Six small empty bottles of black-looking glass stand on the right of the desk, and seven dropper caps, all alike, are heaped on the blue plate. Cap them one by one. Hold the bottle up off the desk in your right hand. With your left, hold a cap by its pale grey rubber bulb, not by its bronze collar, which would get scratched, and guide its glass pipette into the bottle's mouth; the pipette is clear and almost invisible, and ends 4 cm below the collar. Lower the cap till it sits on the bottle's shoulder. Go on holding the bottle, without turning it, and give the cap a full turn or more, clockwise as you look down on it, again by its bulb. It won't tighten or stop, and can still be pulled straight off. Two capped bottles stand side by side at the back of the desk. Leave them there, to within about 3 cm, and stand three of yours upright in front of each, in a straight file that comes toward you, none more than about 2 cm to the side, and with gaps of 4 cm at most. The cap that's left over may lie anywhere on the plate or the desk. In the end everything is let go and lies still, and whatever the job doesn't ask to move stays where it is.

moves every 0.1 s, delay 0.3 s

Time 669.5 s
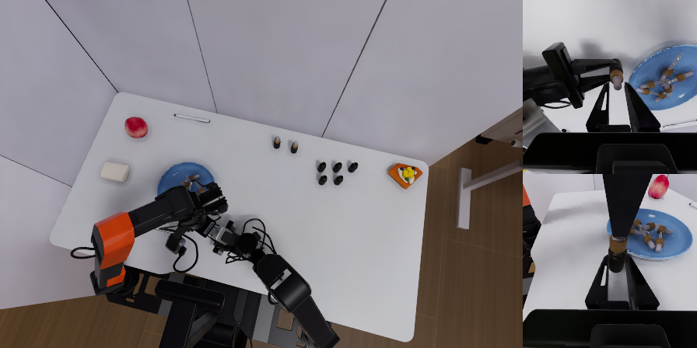C572 R455741283413520545546500589021 L456730282500600500412500547022

L500500500500445500500
L500500500500470500478
L500500500500494500478
L500500500500500500491
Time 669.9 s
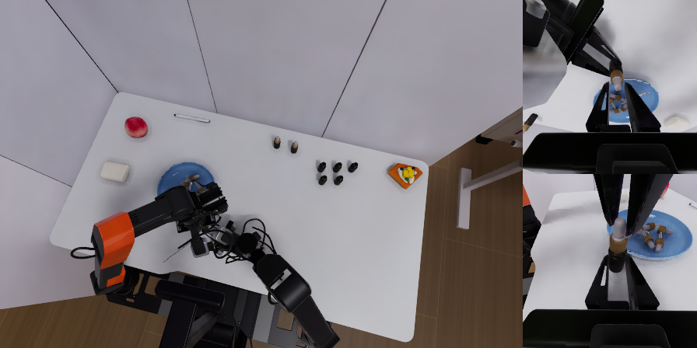C572 R455741283413520545546500589021 L456730282499600500407499464022

hold
hold
hold
L500500500500525500496
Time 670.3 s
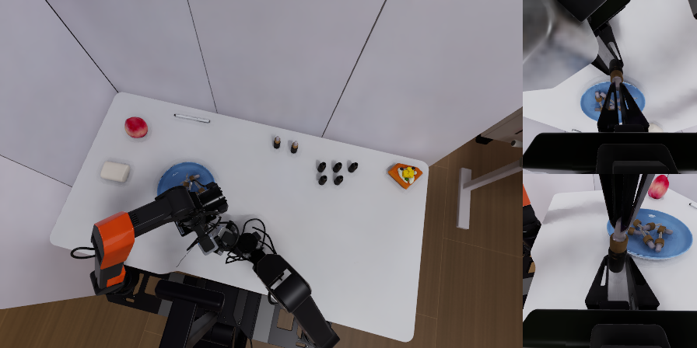C572 R455741283413520545546500589021 L456730282499600500414499450005

L500501500500549500496
L501501500500555500496
L501500500500555500496
L500500500500555500496
L500501499500555500496
L500500500500530500523
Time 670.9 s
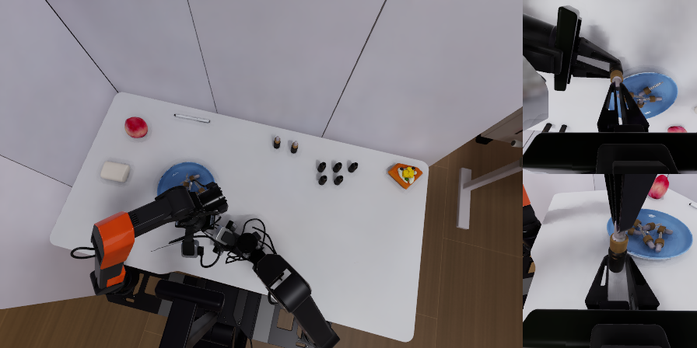C572 R455741283413520545546500589021 L456730282499600500401499517005

L500500500500506500523
R500502500 L500495500500500500516
R500505500 L500489500
R509505512500504499490 L502490508501494499500
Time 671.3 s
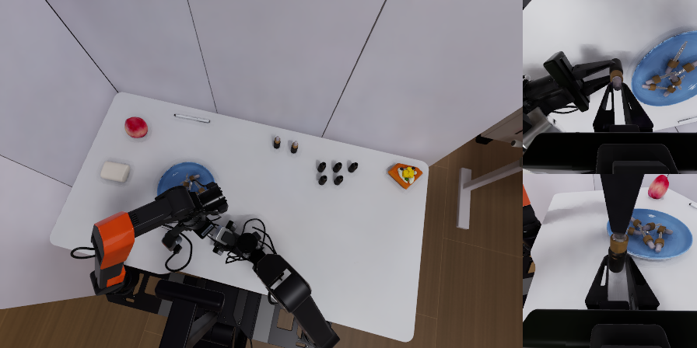C572 R455741283413520545546500589021 L456730282500600500427500569011

R519504524500509499490 L504496516501488498500
R534502544500516499490 L504502529501471497500
R544502555499520499490 L504504537501456496500
R553502561499522500490 L502506540500450496500
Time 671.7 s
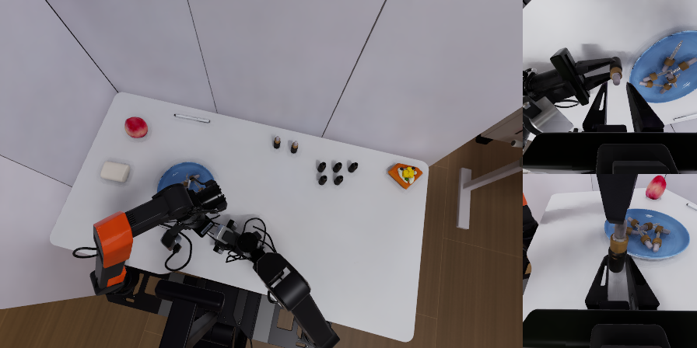C572 R456741285414520548549499587021 L456726284501600501424500565027

R555501560499522500490 L500507539499449496500
R558503559499521500490 L497508538499448497500
R558503557500520500490 L496509537498448497500
R560506558500520500490 L494511535498449496500
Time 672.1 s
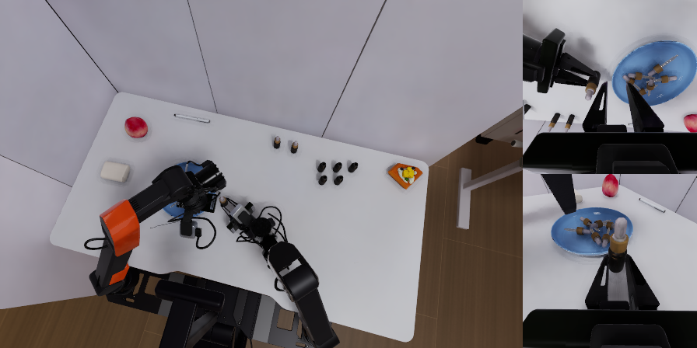C572 R472741306430520568570499572021 L458728297505600503400505507027

R560508557499519500490 L492512535498449496500
R556513555499516500490 L489512533498448496500
R552516554499514500490 L488513532497448496500
R536520541498509500490 L486515530496449497500
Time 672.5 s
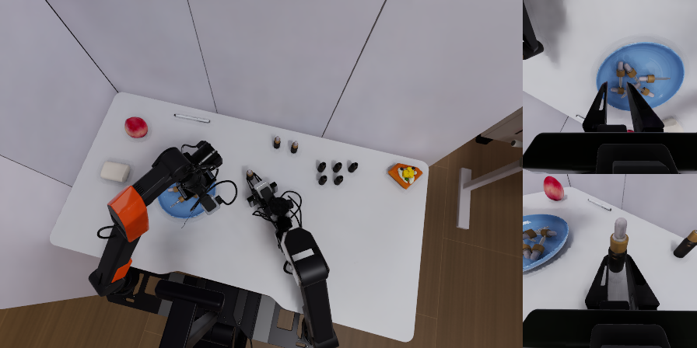C572 R494741328450519585586499551021 L456731311506600505424508435027

R521522529498505500490 L484517529496449497500
R509518515 L482519522495454499500
R503514506 L480519515494459501500
R502509502 L485515505495475502500
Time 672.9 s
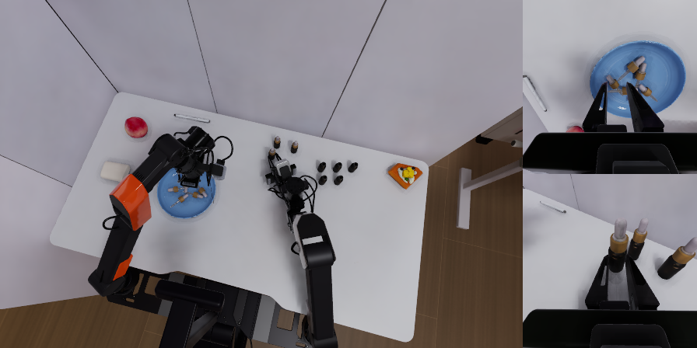C572 R510744345464518591593499537021 L452735322507600506482507402027

R502504501 L490512499495491502500
R502502500 L495506497497497501500
L498502499
hold
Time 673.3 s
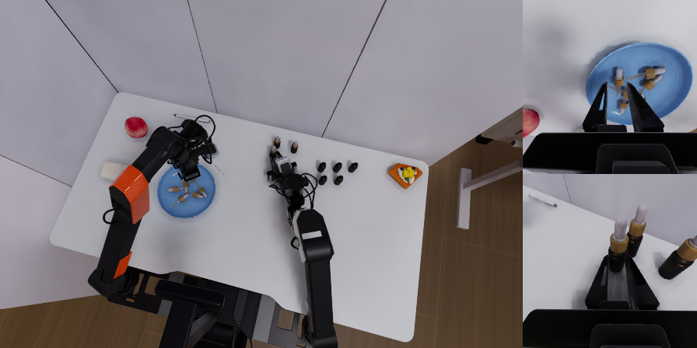C572 R511749349465520592593499536021 L445741328505600504538501407027

hold
hold
hold
hold
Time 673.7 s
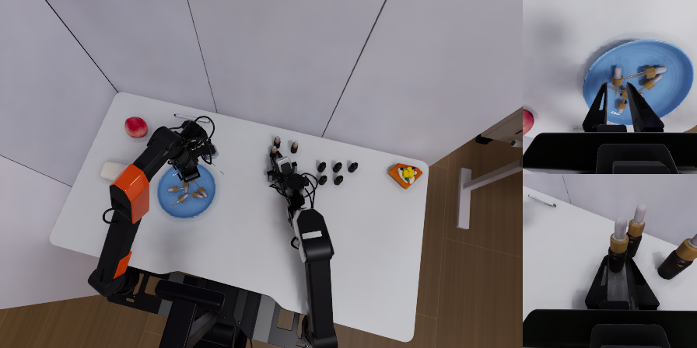C572 R512749349465520592593499536021 L445743327504600501540499408027

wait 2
R500500500500500500519 L502504498500501501500
R500500500500500500519 L503509497500502502500
R501493491500500500516 L503513497499503502500
R503485481 L503515496499503502500
R518472466499499498500 L502519497
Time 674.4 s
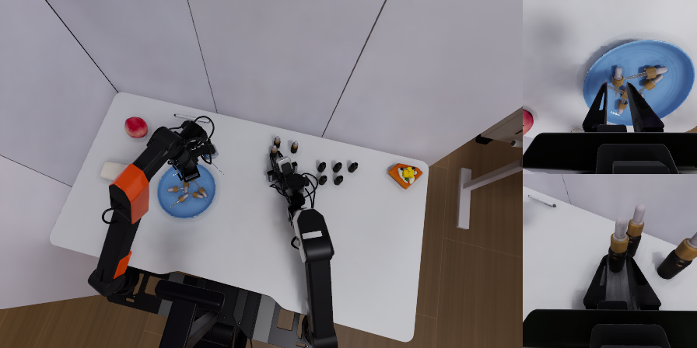C572 R512749349465520592593499536024 L444743328504600501540499408027

R532462456499499497500 L501522498
R552461454499499495500 L500516498
R562466455498498495500 L500510498
R571474457498499496500 L501503499500502501473
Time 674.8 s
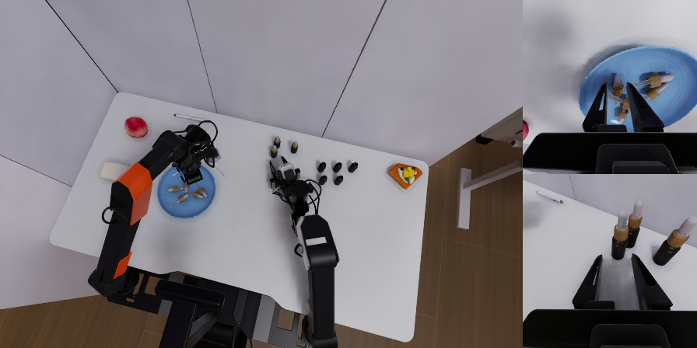C572 R515746339464524590593499537040 L445750327502600500539499408027

R573478458498499498500 L501501499500502501473
R574483461499500500500 L501501499500501500487
R575486463501501501500
R571496472503502503500 L502497499
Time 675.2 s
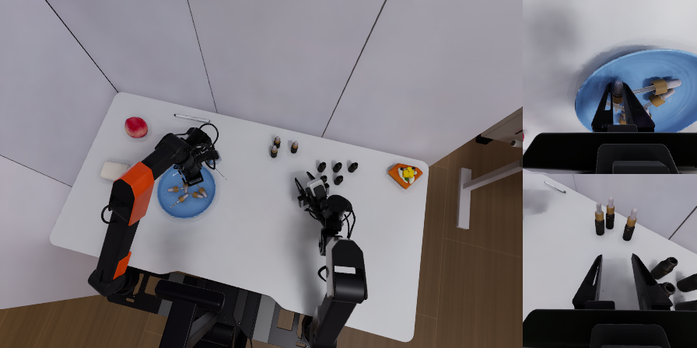C572 R536737322459530586590496544040 L445753327502600500538499408009

R568504481504502505500 L501494500
R549520499504502504500 L502488500
R533533514503503503500 L502483500
R510538519500501503500 L502481500
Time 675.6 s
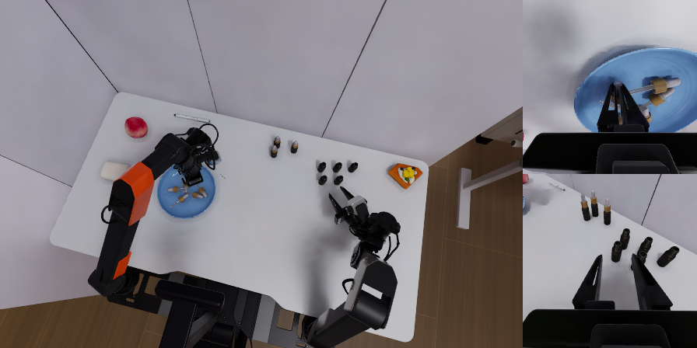C572 R561733309454526585588498548040 L445753327502600499538499408005

R498536518498500503500 L502481500
R495522511 L502486501
R496511505 L502490501
R498503502 L502496500
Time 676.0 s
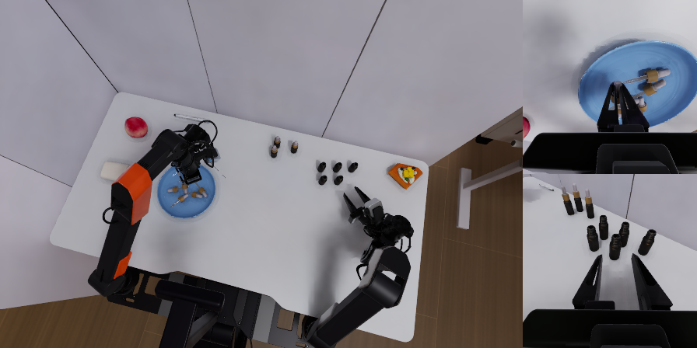C572 R572741313455520587589499546040 L445746326502600499538499407005

R498500502
R498500502
R499500502
hold
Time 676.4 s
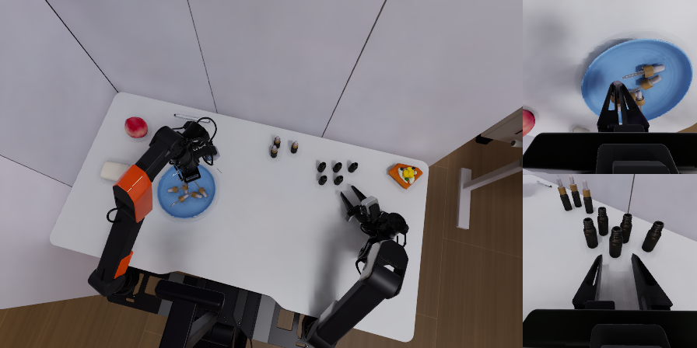C572 R571745314455521587589500546040 L445743327502600500538499407005

hold
hold
hold
hold
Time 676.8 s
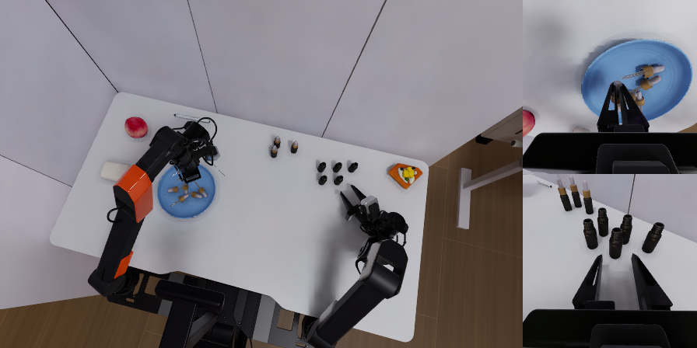C572 R571745315455520587589500546040 L445743327502600500538499407005

R496504509 L504496501502500499496
R491508517 L508492501505500497496
R488511520 L515486501508500494496
R487512520 L518480499510500492496
R491509514500499500492 L521475497512500490496
R493506509500499500492 L522473494512499489496
R497503504500500500463 L521471491512500488496
